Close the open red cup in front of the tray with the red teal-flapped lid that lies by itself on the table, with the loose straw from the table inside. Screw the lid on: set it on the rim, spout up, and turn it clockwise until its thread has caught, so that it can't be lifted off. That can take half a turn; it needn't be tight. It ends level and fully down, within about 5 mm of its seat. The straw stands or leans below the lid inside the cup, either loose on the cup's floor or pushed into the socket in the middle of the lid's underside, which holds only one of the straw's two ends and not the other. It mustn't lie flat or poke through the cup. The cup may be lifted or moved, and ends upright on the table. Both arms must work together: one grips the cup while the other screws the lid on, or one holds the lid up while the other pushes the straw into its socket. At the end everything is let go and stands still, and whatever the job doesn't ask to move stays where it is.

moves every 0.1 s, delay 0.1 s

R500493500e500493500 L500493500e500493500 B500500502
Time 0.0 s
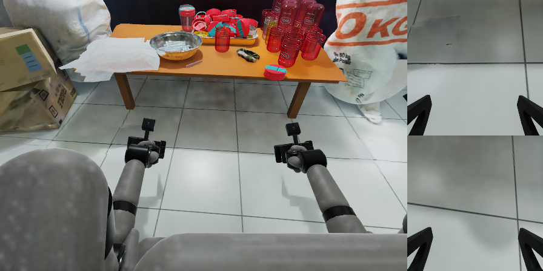C546 R587659382515566573598478500088e575605266 L445656385487566574598520499089e456604268

R498487499e500486500 L502484502e500486500
R498480500e500481499 L502478502e500481500
R498477501e499479500 L502476502e501479500
R498478500e499476500 L501476501e501476500
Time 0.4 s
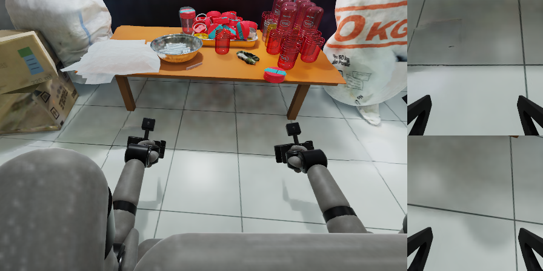C546 R588656384514566573598478501088e577602268 L446652386486566574598520500089e458601269

R497477500e499477500 L502476502e500476501
R498478500e500478500 L502477501e500477501
R498478500e500478500 L502476501e501478500
R498478500e499478500 L501475502e501478501
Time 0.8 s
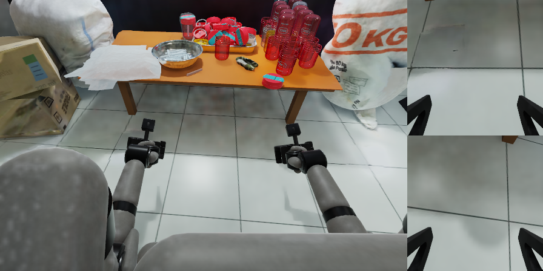C545 R588654385515567573598478500088e576599269 L445651388487566574598520500089e457599271

R498478500e499478500 L502476502e501478501
R498478500e500478500 L502476502e500477501
R498478500e500478500 L501476502e500478500
R498477500e500478500 L502476502e500478500
